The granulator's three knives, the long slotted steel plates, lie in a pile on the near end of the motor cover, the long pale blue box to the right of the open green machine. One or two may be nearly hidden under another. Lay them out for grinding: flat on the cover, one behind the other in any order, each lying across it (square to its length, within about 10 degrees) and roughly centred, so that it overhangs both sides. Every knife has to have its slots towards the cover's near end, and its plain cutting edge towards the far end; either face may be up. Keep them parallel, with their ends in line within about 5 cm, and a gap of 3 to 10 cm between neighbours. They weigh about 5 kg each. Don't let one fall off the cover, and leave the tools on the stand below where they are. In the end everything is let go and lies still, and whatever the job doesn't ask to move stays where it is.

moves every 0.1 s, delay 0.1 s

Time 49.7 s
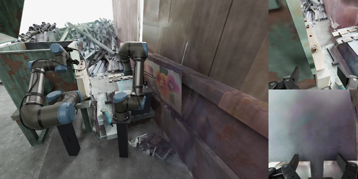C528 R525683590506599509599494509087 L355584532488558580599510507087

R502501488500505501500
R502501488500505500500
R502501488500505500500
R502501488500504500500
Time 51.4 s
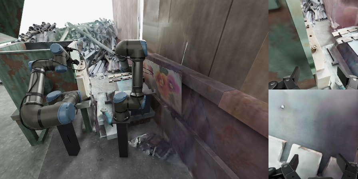C528 R510670581504600507587493549087 L355584532488558580599510507087

R453495486497453497500
R454496487497454497500
R455498487497454497500
R455499487497453497500
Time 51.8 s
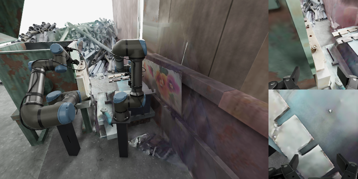C528 R494668576504600505544494590087 L355584532488558580599510507087

R454501486497453497500
R454502486497453497500
R452503486497453497500
R450504486498453497500
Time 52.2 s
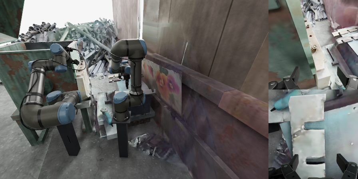C528 R477669571505600504485497599087 L355584532488558580599510507087

R447505485498455498500
R446507485498457498500
R454507488498467498500
R463507491499476498500
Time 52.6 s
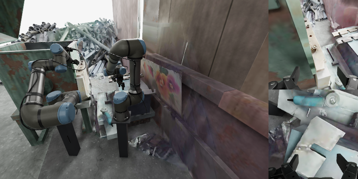C528 R458671566506600504436501577087 L355584532488558580599510507087

R481504496500489499500
R492503498500496500500
hold
hold
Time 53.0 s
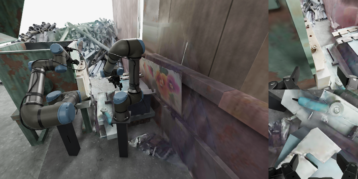C528 R454672565506600505430501571087 L355584532488558580599510507087

hold
hold
R492503492500500500470
R485506485500500500470
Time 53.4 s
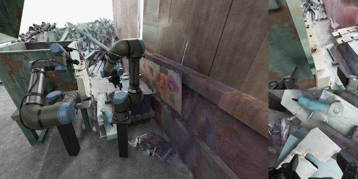C528 R453672564506600504430501571086 L355584532488558580599510507087

R478512477500500500471
R476516476500500500489
R479522479
R483524484
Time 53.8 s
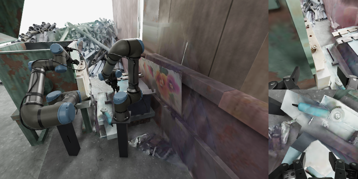C528 R444679555506600504430501571057 L355584532488558580599510507087

R491523491
R494520494
R498515498
R498513498
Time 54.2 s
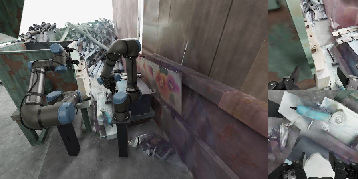C528 R443686553506600504430501571057 L355584532488558580599510507087

R500508501
R502505502
R504502504
R504500505
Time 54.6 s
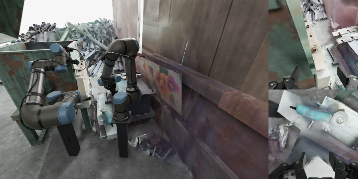C528 R443688554506600504430501571057 L355584532488558580599510507087

R503499506
R502499506
R500499507500501500500
R499499508500502500500
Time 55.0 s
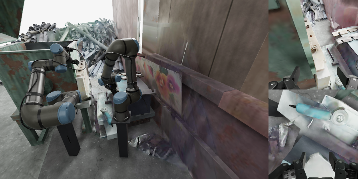C528 R444688555506600504430501571057 L355584532488558580599510507087

R499499511500504500500
R499499513501504501500
R499499516501505501500
R499498517501505500500
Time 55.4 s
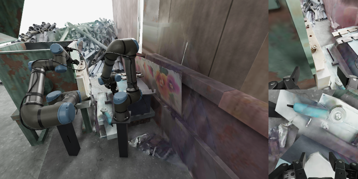C528 R444688559506600504433501575058 L355584532488558580599510507087

R500498521501506500500
R501498523501507500500
R501498527501508500500
R501498528501509500500
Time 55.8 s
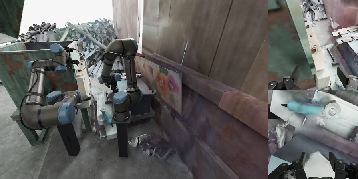C528 R444687567506600504440500580058 L355584532488558580599510507087

R503498531501509500500
R505498533501510501500
R507497536501511500500
R508497536501512500500
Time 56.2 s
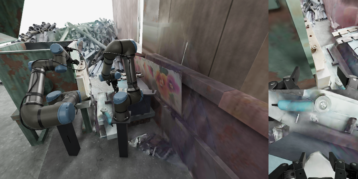C528 R445687578506600504450499587058 L355584532488558580599510507087

R509497537501512500500
R511498537501512501500
R500500500500500500500
R500500500
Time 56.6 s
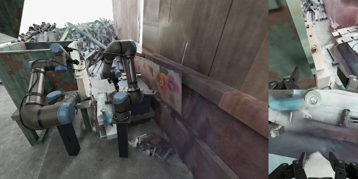C528 R448686590505600505462498592058 L355584532488558580599510507087

R495501480499495499500
hold
hold
hold
